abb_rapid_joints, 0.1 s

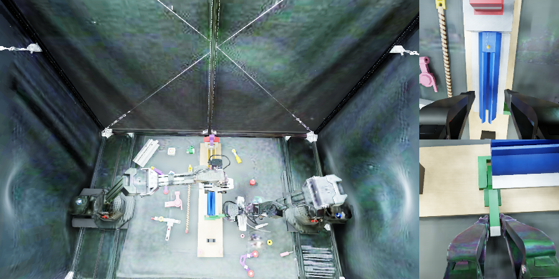R joints 5 6 55 13 -19 -9, -27 -90 37, -2 70 -72, 100 2 -1, 11. L joints 8 33 -30 1 90 -85, 68 -17 125, 1 9 -100, 4 -100 -9, 40. Camera -208 17 1216, 45 -1 -89, 2 -100 2
T_ROB_R: MoveAbsJ [5.4,6.0,54.9,13.1,-18.9,-8.6], vmax, fine, tool0;
T_ROB_R: g_MoveTo 10.8;
T_ROB_L: MoveAbsJ [8.1,33.4,-30.0,1.4,90.3,-85.1], vmax, fine, tool0;
T_ROB_L: g_MoveTo 39.9;

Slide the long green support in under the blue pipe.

T_ROB_R: MoveAbsJ [5.3,6.4,53.9,13.5,-18.4,-8.8], vmax, fine, tool0;
T_ROB_R: g_MoveTo 4.5;
T_ROB_L: g_MoveTo 40.1;
